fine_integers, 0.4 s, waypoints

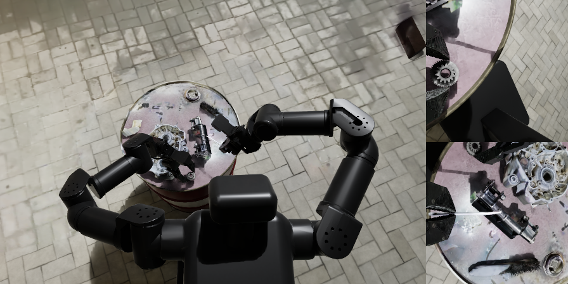R 381 14 157, 24 30 -92, 80 -60 1, 4. L 284 162 34, -29 -45 -84, -88 47 5, 41. Camera -19 53 1298, 34 0 -94, -1 -100 -1
38069,1369,15656,-26192,-13048,-5269,352,28372,16186,3373,13548,-22342,3367,4067

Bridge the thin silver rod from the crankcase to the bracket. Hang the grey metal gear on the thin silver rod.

39408,2487,19799,-24131,-15334,-5317,0,32808,15862,7588,15489,-17136,2924,0
